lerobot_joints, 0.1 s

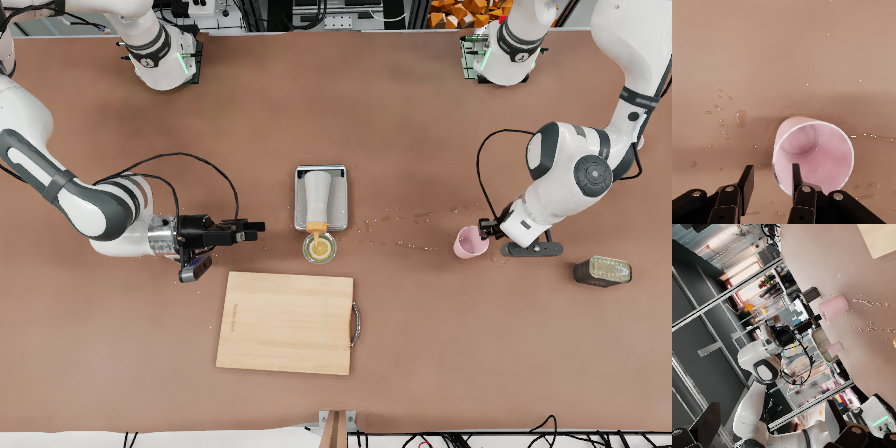R joints -43 66 67 -107 51 135 -12, 594 -148 248, -3 100 0, -50 -1 -87, 85. L joints 1 21 -13 -122 -5 143 -9, 565 391 101, 0 -14 -99, 2 -99 14, 34. Camera 853 25 1063, -32 -2 -95, 0 100 -2
{"right_j1.pos": -42.7, "right_j2.pos": 66.2, "right_j3.pos": 66.7, "right_j4.pos": -106.9, "right_j5.pos": 51.5, "right_j6.pos": 134.6, "right_j7.pos": -11.9, "right_grip.pos": 100, "left_j1.pos": 1.1, "left_j2.pos": 20.6, "left_j3.pos": -13.2, "left_j4.pos": -122.2, "left_j5.pos": -4.6, "left_j6.pos": 143.3, "left_j7.pos": -9.2, "left_grip.pos": 41}

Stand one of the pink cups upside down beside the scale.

{"right_j1.pos": -42.5, "right_j2.pos": 66.2, "right_j3.pos": 66.5, "right_j4.pos": -106.7, "right_j5.pos": 51.4, "right_j6.pos": 134.7, "right_j7.pos": -11.7, "right_grip.pos": 100, "left_j1.pos": -0.3, "left_j2.pos": 24.5, "left_j3.pos": -12.4, "left_j4.pos": -120.6, "left_j5.pos": -2.7, "left_j6.pos": 145.3, "left_j7.pos": -10.6, "left_grip.pos": 42}
